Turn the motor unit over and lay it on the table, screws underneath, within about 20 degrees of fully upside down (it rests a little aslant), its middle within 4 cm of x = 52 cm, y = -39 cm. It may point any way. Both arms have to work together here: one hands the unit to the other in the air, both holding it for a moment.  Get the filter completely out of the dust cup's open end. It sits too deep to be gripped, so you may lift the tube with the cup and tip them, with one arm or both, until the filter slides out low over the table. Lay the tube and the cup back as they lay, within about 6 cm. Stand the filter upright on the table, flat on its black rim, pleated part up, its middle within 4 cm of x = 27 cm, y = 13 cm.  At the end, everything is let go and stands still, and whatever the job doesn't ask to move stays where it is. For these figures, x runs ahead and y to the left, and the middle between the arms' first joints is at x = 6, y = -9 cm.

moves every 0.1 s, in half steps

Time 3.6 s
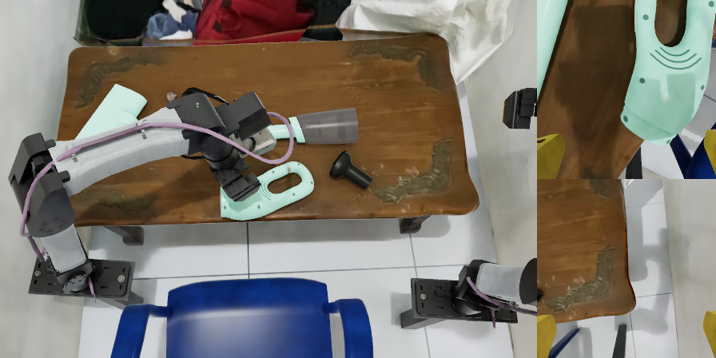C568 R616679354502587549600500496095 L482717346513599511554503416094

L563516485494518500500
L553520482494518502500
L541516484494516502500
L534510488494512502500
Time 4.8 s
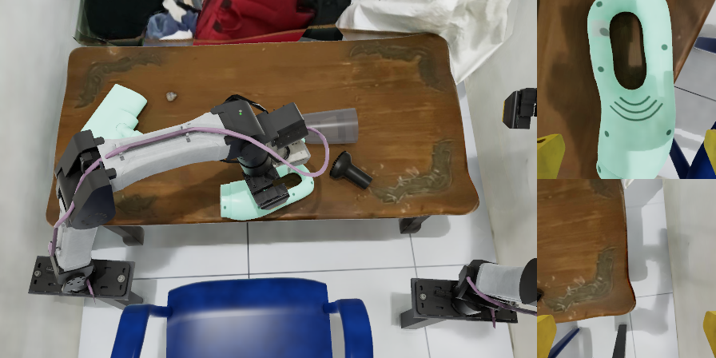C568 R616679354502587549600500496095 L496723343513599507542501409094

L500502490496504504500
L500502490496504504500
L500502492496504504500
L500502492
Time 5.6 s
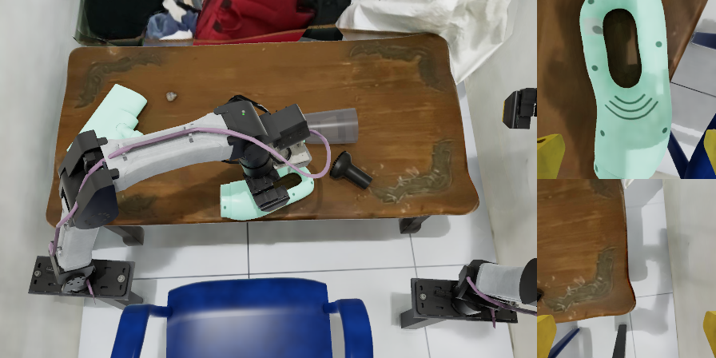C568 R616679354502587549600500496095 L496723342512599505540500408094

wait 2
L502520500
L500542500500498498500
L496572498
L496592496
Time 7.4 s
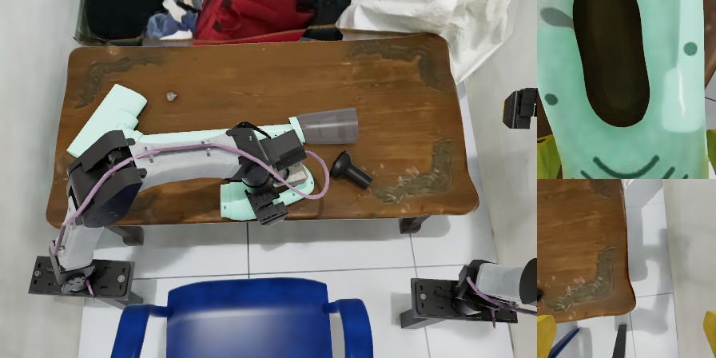C568 R616679354502587549600500496095 L496744342512599505540500408094

L494508498500496500460
L496504500500498500460
L498502498498498500460
L498502498498498500460
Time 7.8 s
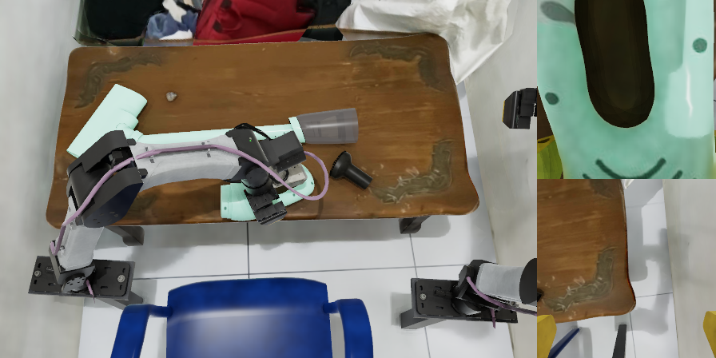C568 R616679354502587549600500496095 L496745342512599505541500409090

L498502498498500500460
R482504499500496508500 L498474498
R464510500501494514500 L498448498
R446514498501490522500 L498418500498496496490
R436516497503490526500 L502390504496494490490
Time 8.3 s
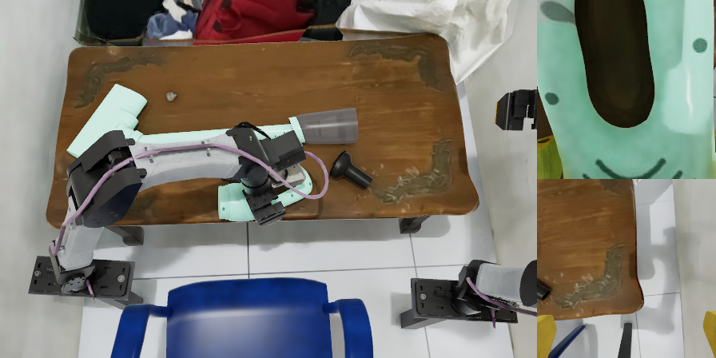C568 R612681354496588548600505499095 L494743341509600503542499409090

R434510497505490528500 L509366512497494482490
R450504498505492522500 L515374513501496480490
R440504499505492526500 L513362521497490470490
R430510499503490532500 L509358526492484462490
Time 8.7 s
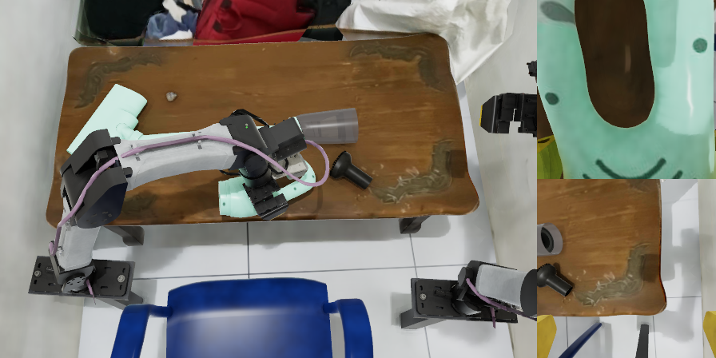C568 R604683353485586548599515503095 L495733341514599499545493411090

R436512497503490528500 L507376524492484464490
R428510499503490532500 L509374524492482458490
R420508500506488536500 L517374521490480452490
R406512498506486542500 L519372523486478447490
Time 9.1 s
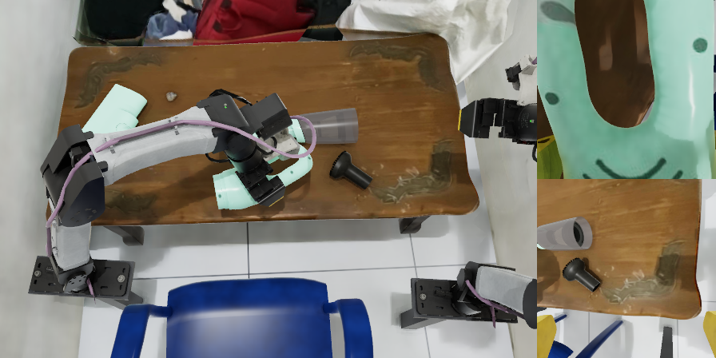C568 R596686353473584547596527508095 L494725343523597495552483416090

R402512498506484544500 L519372527485476441490
R402508500506486546500 L519380529485474441490
R402506502508486546500 L521388525485476439490
R402504502508486546500 L527394527485476439490
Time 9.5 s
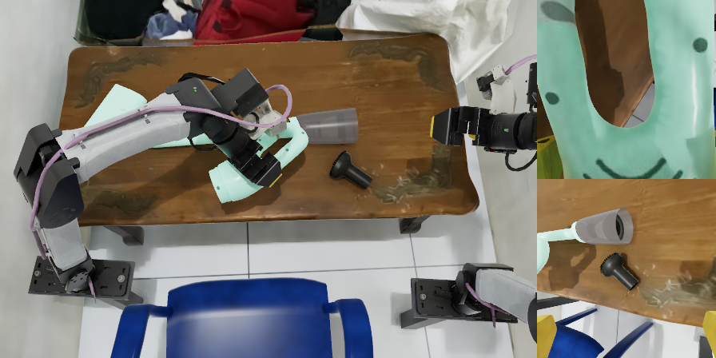C568 R580691352452576544587546516095 L493716347544589490561462430090

R402502502508484546500 L529396529487476435490
R402500504508484548500 L532396535489476432490
R402500506508484548500 L534396539491476430490
R402498506508486548500 L536396542493478428490
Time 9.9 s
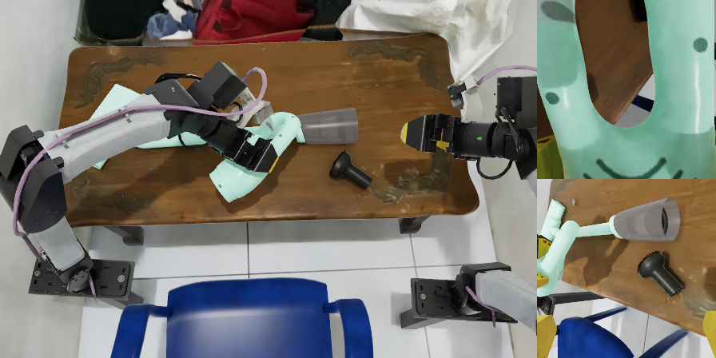C568 R565696351435564540575562522095 L492715350561578489563443447090

R402494506510486548500 L536394544495478428490
R404490506510486548500 L536392546497478426490
R404486506512486548500 L536388548499478426490
R404484508512484548500 L536384550501478424490
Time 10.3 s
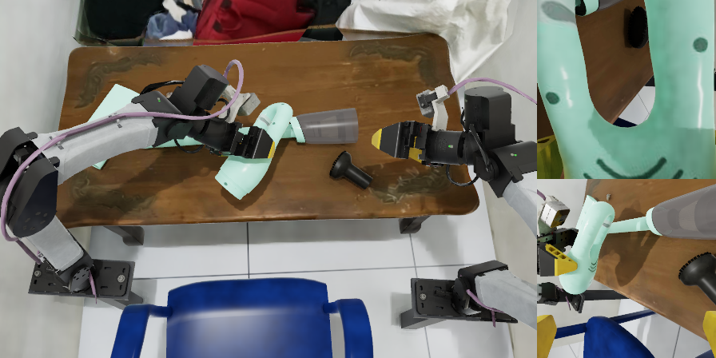C568 R551700350421550535560575527095 L493716355576564493558427465090

R406484508512484549500 L536378552503478424490
R406484508512484549500 L534374553503478424490
R406486508512484549500 L532368555506478422490
R406482506512484549500 L530362555508478422490
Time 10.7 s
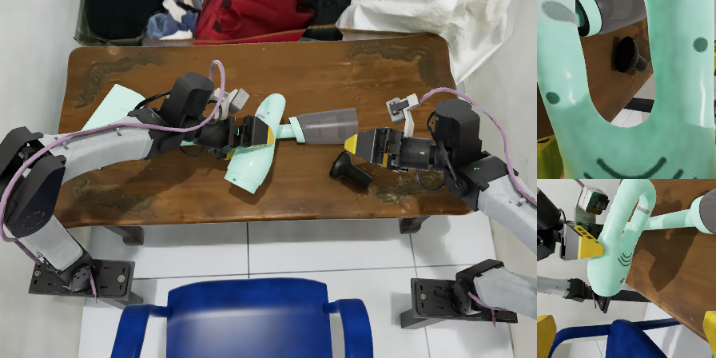C568 R536705350410533529542586531095 L494717359588547501547413485090

R434470509514490537500 L526362545515486433490
R442464507516492537500 L524364545517486437490
R458460506515494531500 L522372539522492447490
R454476500513492529500 L518386537520490449490
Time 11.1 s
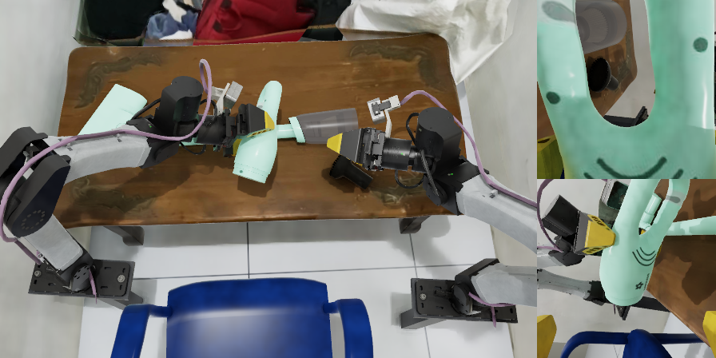C568 R527704351405519526527590535095 L496712362594532509532406493090

R456486498509492526500 L514398537518490453490
R458486498509492524500 L512406538518488455490
R464484498509494522500 L508408538518488459490
R474482499509496520500 L508404538522488461490
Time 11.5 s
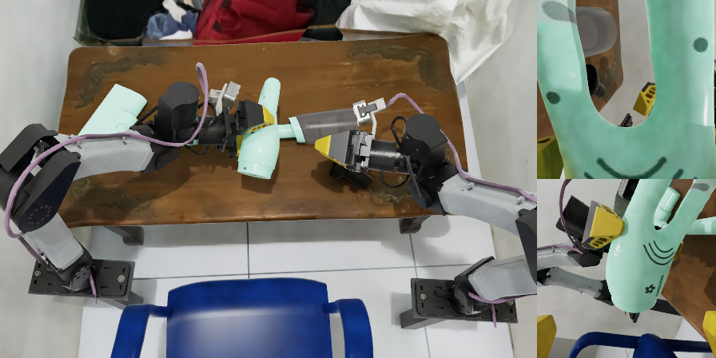C568 R521705350403510522518591536095 L497712364596524512524403500090

R478484499509496518500 L506400538524488461490
R482488499507496516500 L506402536524488461490
R482492499507496514500 L504406536524488463490
R482494497507496514500 L504408536522488463490
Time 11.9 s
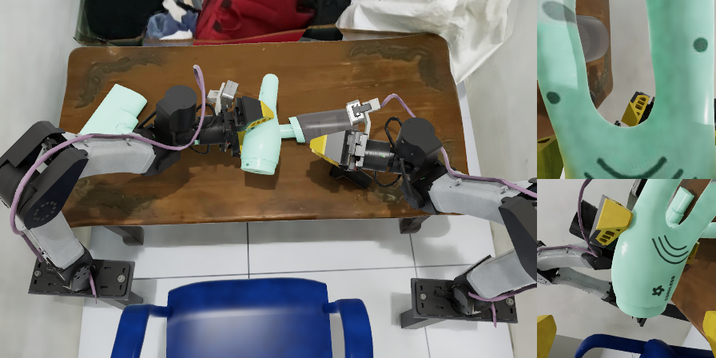C568 R518704351402505521512592538095 L497711365597518516518402503090

R482494495507498512500 L504406534524488465490
R488492497504498510500 L501406530527490467490
R494490496504500506500 L501406526529492471490
R498492500504502504500 L501406524529494473490
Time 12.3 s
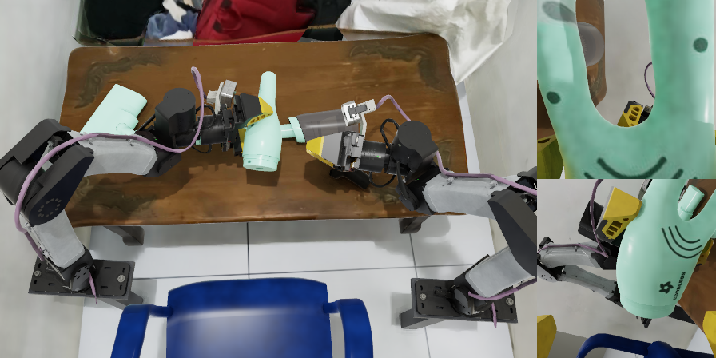C568 R516704350402501519508592539095 L497711367597514520513401506090

L501410522529496477490
L501412520529496477490
L501416520529496479490
L503422516527496481490
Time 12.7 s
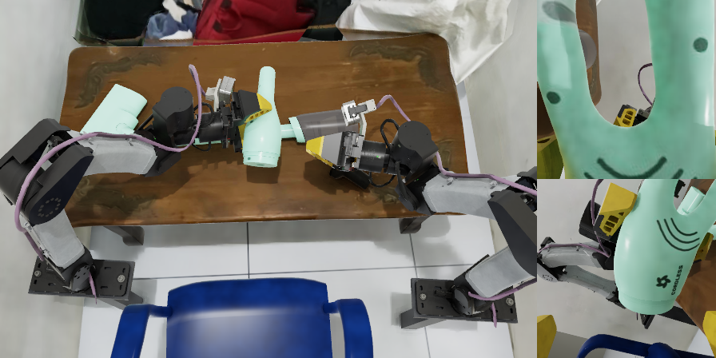C568 R516703350402500519507591540095 L497708369597510521509401503090

L505430512523498483490
L504444506519500487490
R500504500 L500460502514500491490
R500504500 L498476498508500496490
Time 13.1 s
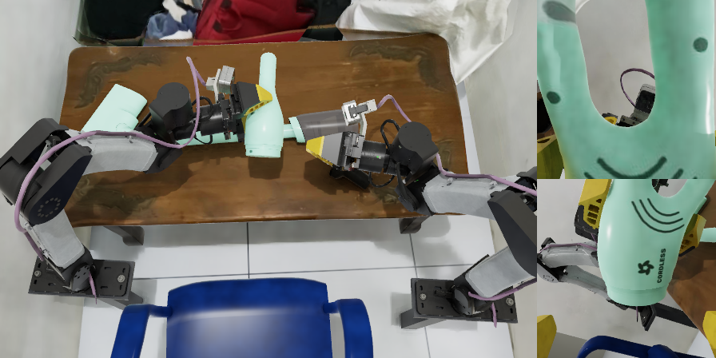C568 R516703350402499520507591541095 L498701370597502523503400495090

R500504500 L498488498
R500504500 L500496498
hold
L500506498
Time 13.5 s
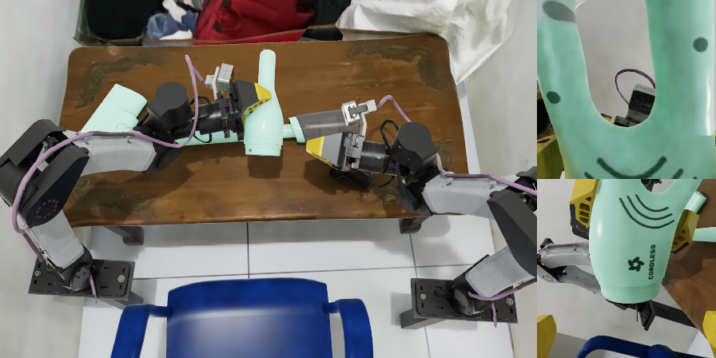C568 R516703350402499520507591540095 L498700370597501523502400493090

L500506498
L500506498
L500504500
L500504500
L500504498
L500506498
L500504500
R480502503500496502500 L500504500
R458504506 L500504498
R432500511500494502500 L500504500
R425482517504496504500
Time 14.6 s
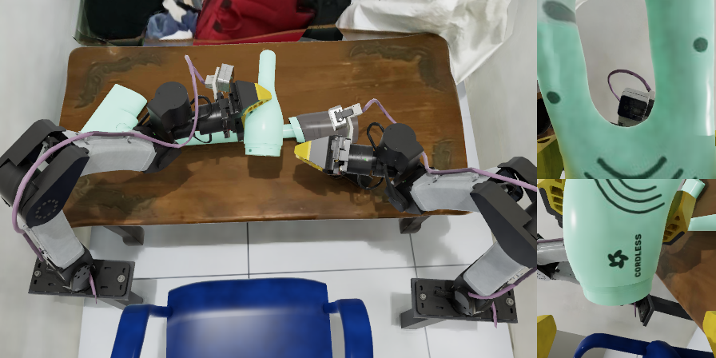C568 R511708349401502516508592538095 L498700370597501523503400493090

R431472523508500506500
R443478523506502506500
R455486520
R463488518
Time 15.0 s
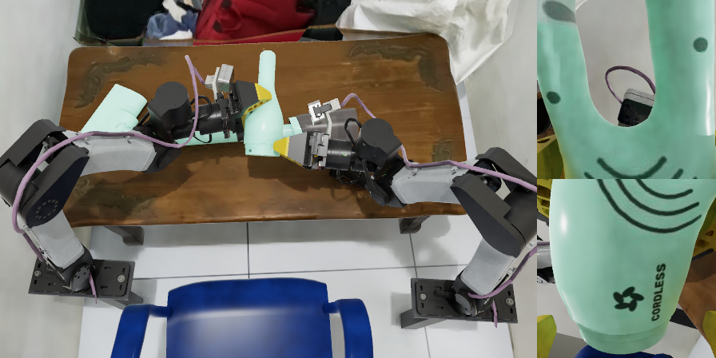C568 R501706351401500514505592540095 L498700370597501523503400494090

R469484515
R473482515
R479486515
R481488513
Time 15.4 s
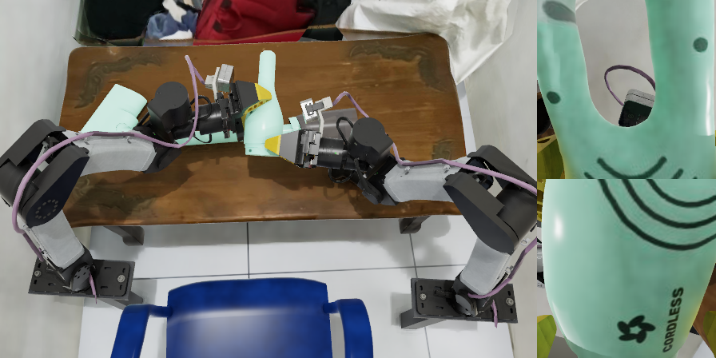C568 R497705352401498515505591541095 L498700370597501523503400494090

R479490513
R476490511
R476490511
R484490511
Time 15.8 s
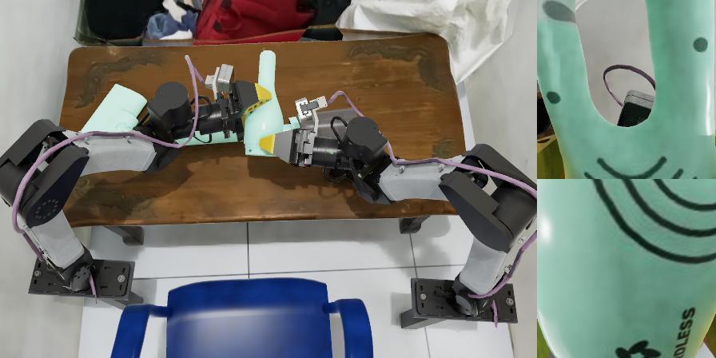C568 R494705352401498515505591541095 L498700370597501523503400494090

R490490510
R492490510
R494490510
R494490510500502500460
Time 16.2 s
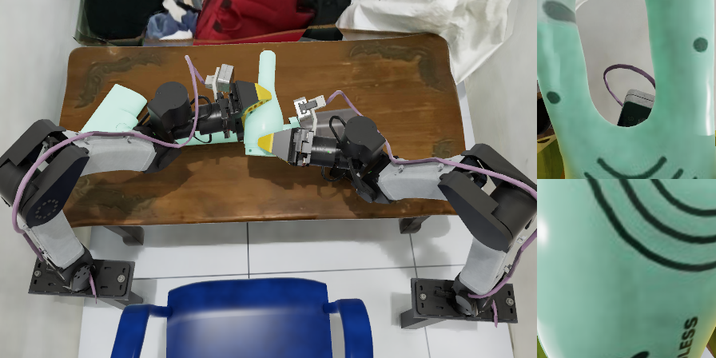C568 R493705353401499515505591541089 L498700370597501523503400494090

R494492508500502500460
R496494504500500500460
R498496504500500500460
R498496504500500500460
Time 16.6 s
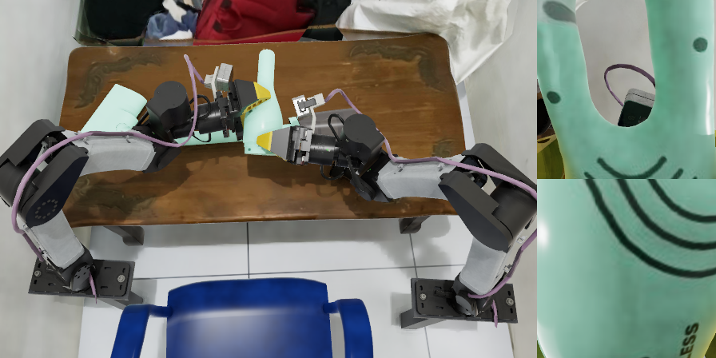C568 R493705353401499516505591540084 L497700370597501523503400494090

R500496502
hold
L502504498
L502504498
L502504498
L502504498
L502504498
L502504498
L502504498
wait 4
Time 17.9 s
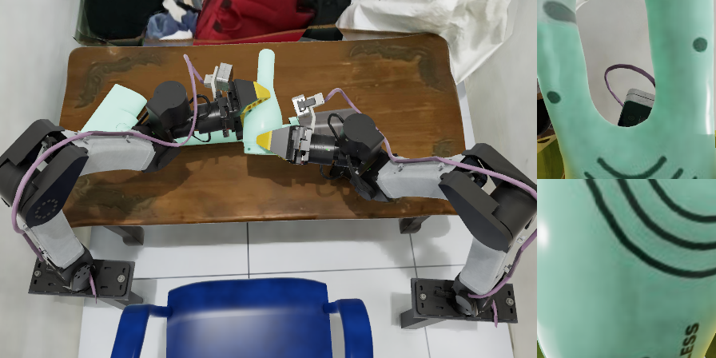C568 R493705353401499516506591540084 L497700371597501523502400494090

L502502498500500500514
L500502498500500500505
L502502498502500500505
R500496498
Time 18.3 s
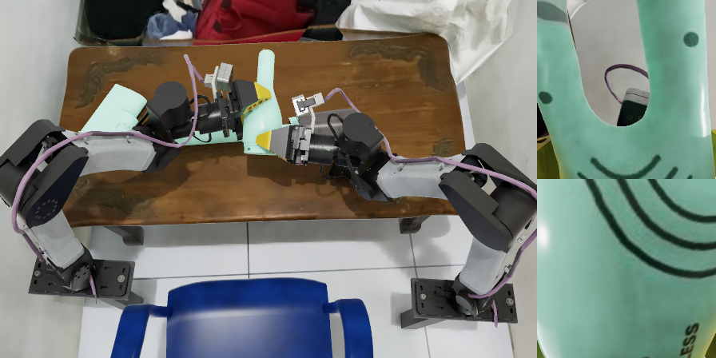C568 R493705354401500516506592540084 L497700370597501523503400492094

R500494498
R500496498
R500496498 L474502493
R500496498 L447504486496502500500
